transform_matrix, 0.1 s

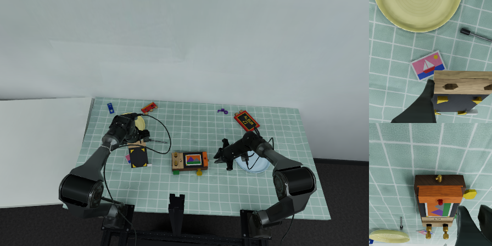R 247 -124 96, -6 49 -87, -99 -11 0, 16. L 287 249 164, 22 1 -97, 18 -98 4, 80. Camera -141 30 1025, 53 1 -85, 6 -100 3
right matrix: 0.090 -0.994 -0.055 0.247 -0.864 -0.105 0.493 -0.124 -0.496 0.003 -0.868 0.096; gripper: 0.016
left matrix: 0.957 0.184 0.223 0.287 0.187 -0.982 0.007 0.249 0.220 0.035 -0.975 0.164; gripper: 0.080

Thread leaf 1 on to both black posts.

right matrix: 0.091 -0.994 -0.055 0.247 -0.865 -0.107 0.491 -0.125 -0.494 0.003 -0.869 0.096
left matrix: 0.906 0.350 0.236 0.289 0.383 -0.917 -0.113 0.215 0.177 0.193 -0.965 0.175; gripper: 0.068
